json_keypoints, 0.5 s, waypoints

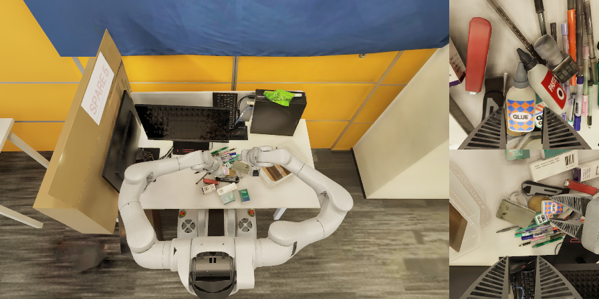R 533 -164 221, 48 15 -87, -7 99 13, 37. L 535 -49 39, 23 -32 -92, 97 9 22, 54. Camera -130 -25 1473, 49 -2 -87, -3 -100 1
{"right": {"points": [475.5, -182.1, 324.8, 534.9, -192.1, 217.2, 530.8, -135.9, 224.7]}, "left": {"points": [506.7, -10.4, 148.7, 570.6, -46.1, 46.7, 499.0, -52.6, 30.7]}}

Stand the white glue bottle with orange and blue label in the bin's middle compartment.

{"right": {"points": [475.7, -182.0, 324.8, 535.1, -191.7, 217.2, 531.0, -136.2, 224.6]}, "left": {"points": [504.1, -10.4, 146.4, 560.7, -46.7, 42.7, 503.0, -52.2, 30.1]}}
